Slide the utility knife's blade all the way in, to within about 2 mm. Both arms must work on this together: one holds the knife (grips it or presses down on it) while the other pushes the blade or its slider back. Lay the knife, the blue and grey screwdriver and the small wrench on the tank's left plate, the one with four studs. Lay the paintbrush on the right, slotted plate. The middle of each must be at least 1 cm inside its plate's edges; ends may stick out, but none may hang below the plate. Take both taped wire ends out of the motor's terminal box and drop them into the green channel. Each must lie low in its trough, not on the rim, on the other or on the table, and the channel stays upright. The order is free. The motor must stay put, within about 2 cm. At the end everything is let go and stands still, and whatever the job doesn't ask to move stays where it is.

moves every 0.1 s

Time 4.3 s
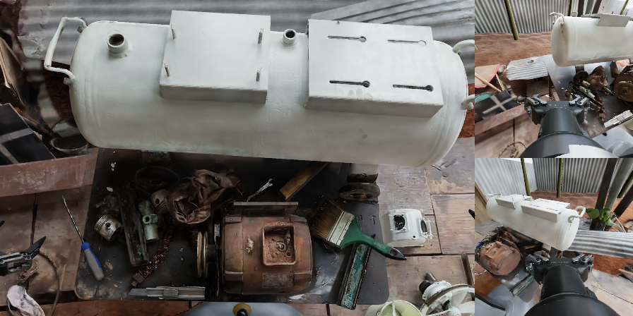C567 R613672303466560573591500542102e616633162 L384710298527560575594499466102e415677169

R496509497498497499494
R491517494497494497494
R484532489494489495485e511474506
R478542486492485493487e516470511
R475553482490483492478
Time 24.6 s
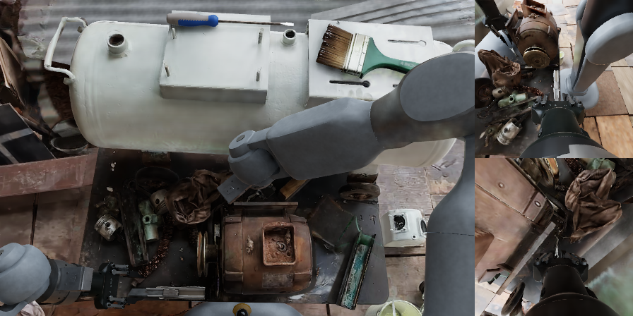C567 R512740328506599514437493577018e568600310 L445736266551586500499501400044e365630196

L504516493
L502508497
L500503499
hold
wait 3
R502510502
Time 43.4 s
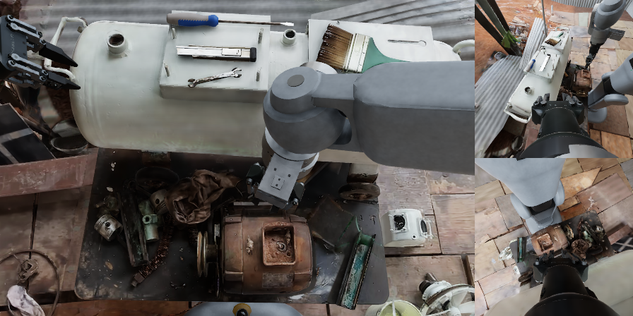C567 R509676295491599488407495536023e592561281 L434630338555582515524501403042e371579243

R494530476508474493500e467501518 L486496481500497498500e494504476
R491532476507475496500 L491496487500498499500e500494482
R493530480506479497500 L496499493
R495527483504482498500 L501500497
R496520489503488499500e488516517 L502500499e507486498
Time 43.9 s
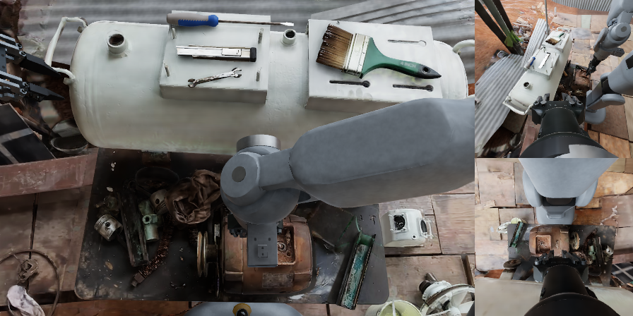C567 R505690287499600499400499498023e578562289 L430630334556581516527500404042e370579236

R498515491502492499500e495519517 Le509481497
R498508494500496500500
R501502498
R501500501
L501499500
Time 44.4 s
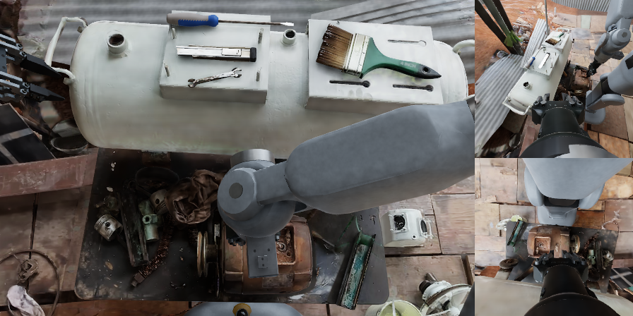C567 R504693285499600499400499493023e577567293 L430630334556581516527500404042e372575235

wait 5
R500507502500501499500
R500515503500503500500
R500521503500503500500e499522515
R501523502499502500500e500527518
R499520499
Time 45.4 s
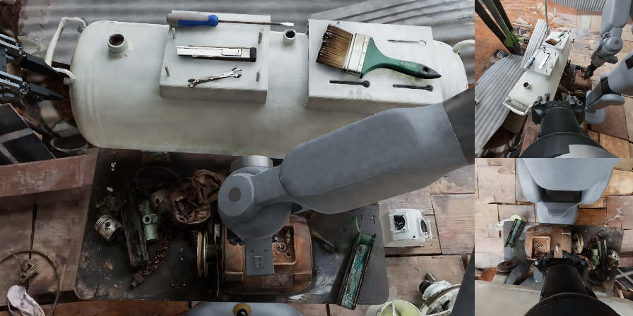C567 R504702286500600499400500496023e576574298 L430629334556581516527501404042e372575235

R499516500
R499513500e501519510
R500512500e504522511
R499506499500501500476
R499501500500501500476
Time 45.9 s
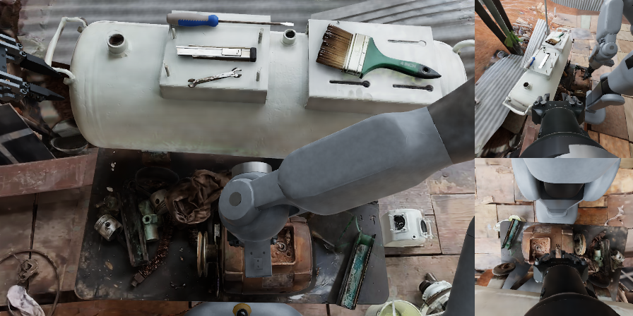C567 R504707286500600500400500497014e577581302 L430630334556581516527501404042e372575235

R499500500500500500486
R500500500500500500487
R500500500500500500487
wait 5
R500491500
R500481500
R510472503499503501490
R521468505498506501490e545494483
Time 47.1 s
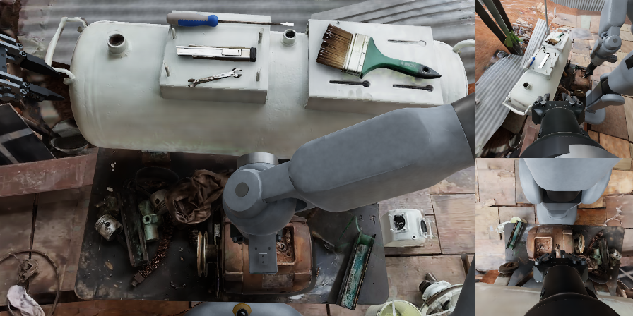C567 R508699287500600498400500500014e584578297 L430630334556581516527501404042e372575235

R540478509497512501490e562503477
R552490509496515502490
R561495508495517501490
R561496509495517501490
R560502507495515501490
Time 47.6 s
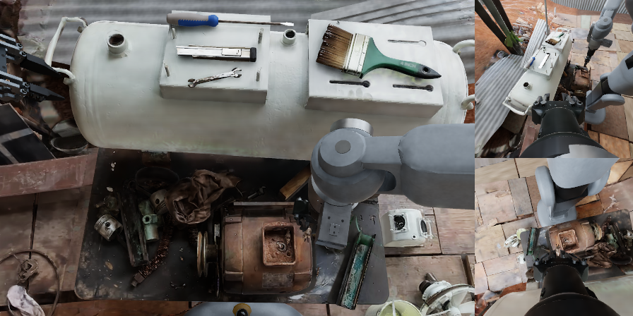C567 R536694291497600491403499526014e617583278 L430630334556581516527501404042e372575235

R559507504495514501490
R555519496496511501490
R551528492498509501490
R544537482498505500490
R538542479
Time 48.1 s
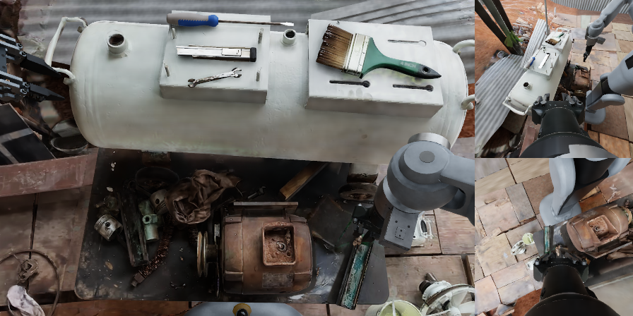C567 R563707288495599489408500539014e637597255 L430630334556581516527501404042e372575235

R530549476497501501490
R524553476497501501490
R514554479496501501490
R506553481496501501490
R505546486497500500490
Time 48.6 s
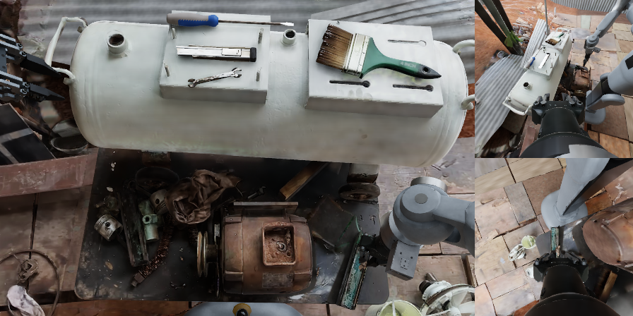C567 R570733279493599486408499539014e639607253 L430630334556581516527501404042e372575235

R503539488497500500490
R502527494
R502519496
R501510499
R501503500
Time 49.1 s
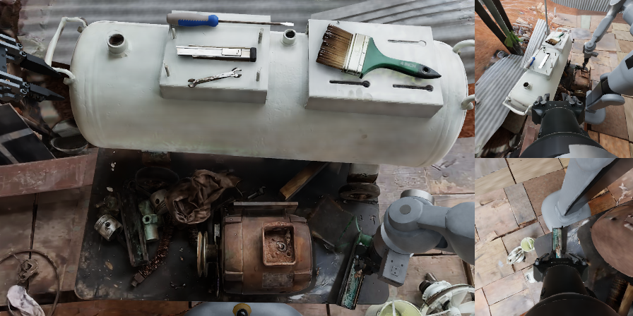C567 R571744276493598484408500539014e637610260 L430630334556581516527501404042e372575235

hold
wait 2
R501504503
R501508505
R502507503500499500514
R501503501500499500508
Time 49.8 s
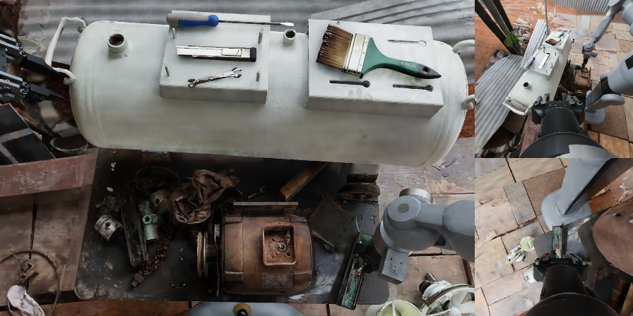C567 R572746277493598484408500539018e636610262 L430630334556581516527501404042e372575235

R500501500500500500505
hold
R500491500
R499483500
R498470502
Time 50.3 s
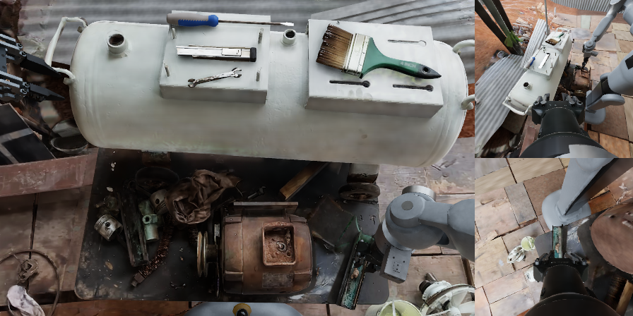C567 R572741278493598483408500539021e637609259 L430630334556581516527501404042e372575235

R499461504
R497452513502500500500
R496447519504500500500
R487446523504498500500
R480448522504496500500
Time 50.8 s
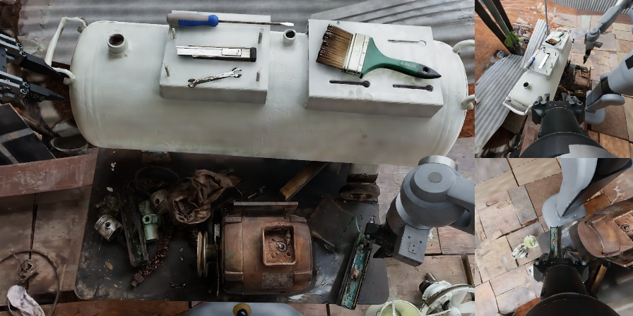C567 R569716284494599485408500538021e639602251 L430629334556581516527501404042e372575235

R471453522504493499500e486475523
R464457518503492499500
R460461516503490499500
R458463516504490498500
R454470511504489494500
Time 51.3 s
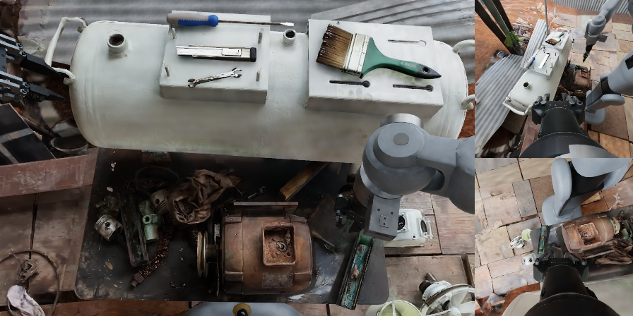C567 R549695292499599489403502524021e625586268 L430629334556581516527501404042e372575235

R449477505505488491500e431453551
R449488497505488489500e418457550
R452495494505488488500
R459501492503490491500
R466505494502492493500
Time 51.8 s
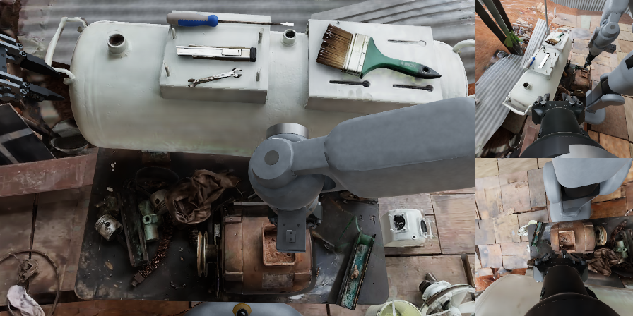C567 R526691291518598497402518507021e590571291 L430629334556581516527501404042e372575235

R479508497501496496500e459496513
R487510498e475500508
R496506500
R499503500
hold
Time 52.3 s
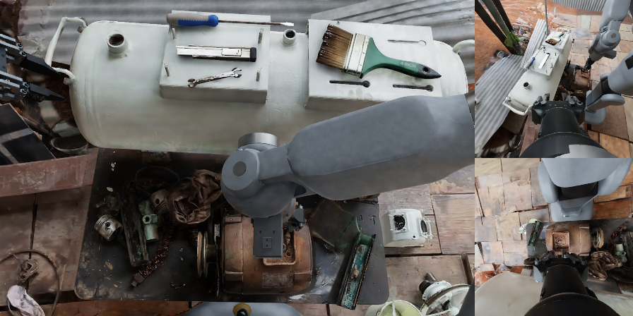C567 R521694291520598498402520504021e579571295 L430629334556581516527501404042e372575235

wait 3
R501507498500500497500
R502514495500500494500
R503520494500500494500
R504523495500500494500
R505520497500500496500e492520513
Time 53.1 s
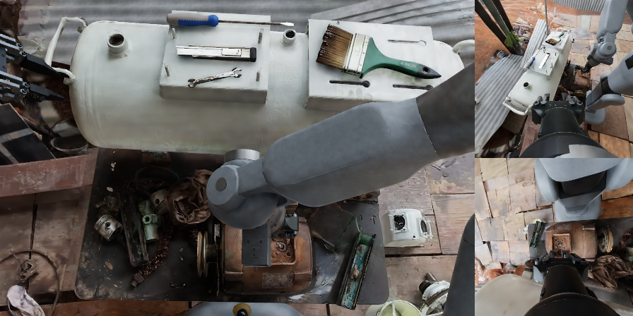C567 R522702289529596499404529505021e570574300 L430629334556581516527501404042e372575235

R504515498e502521511
R503512497
R503510498
R503506499499500500479
R502504499499500500479e504506502
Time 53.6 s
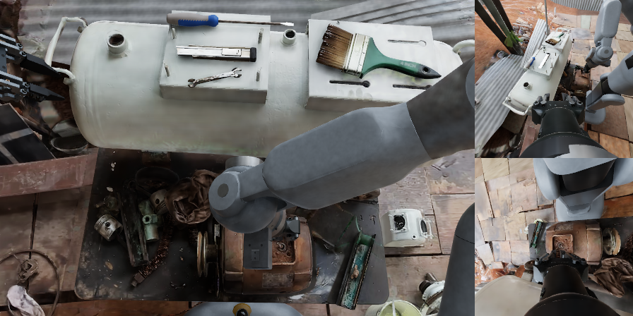C567 R524706289530595499405530505009e571580303 L430629334556581516527501404042e372575235

R499504499499500501487e504506502
R499504498
R501502497
R501501497
R501502497
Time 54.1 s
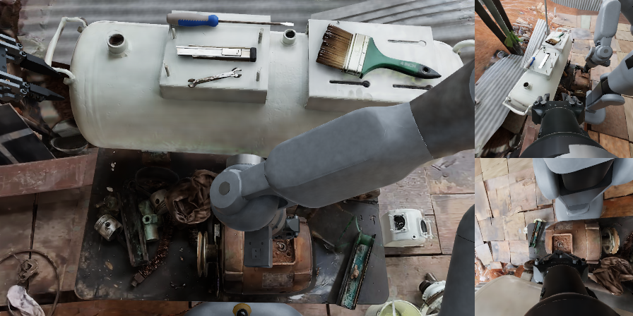C567 R524706290529596498404529505000e572580302 L430629334556581516527501404042e372575235

R501502497
R501502497
R501502497
R501502497
R501502497
R501502497
R501502497
R501502497
R499496498
R498491499
R497487503500500503514
R496485506501500506513
R498487504500500507518
